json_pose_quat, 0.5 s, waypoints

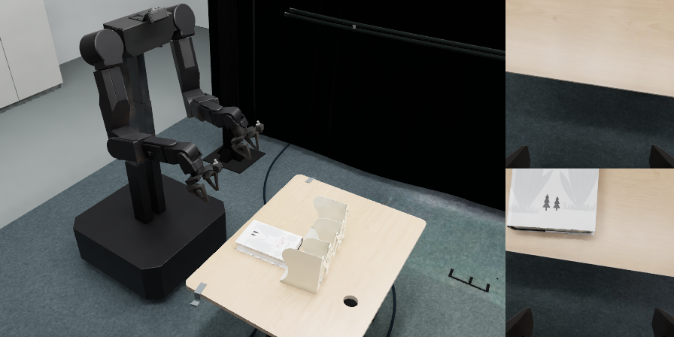R 632 -235 226, 51 8 -86, 17 -99 1, 73. L 598 71 228, 51 10 -85, 17 -98 -1, 73. Base. Camera 1534 -1255 1259, -48 67 -56, 82 58 0
{"right": {"position": [0.632, -0.235, 0.226], "rotation": [0.017, -0.960, -0.084, -0.267], "gripper": 0.073}, "left": {"position": [0.598, 0.071, 0.228], "rotation": [0.026, -0.959, -0.084, -0.269], "gripper": 0.073}, "base": [0.000, 0.000, 0.000]}

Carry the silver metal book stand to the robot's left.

{"right": {"rotation": [0.016, -0.960, -0.083, -0.267]}, "left": {"rotation": [0.021, -0.958, -0.080, -0.273]}, "base": [0.026, -0.002, 0.000]}
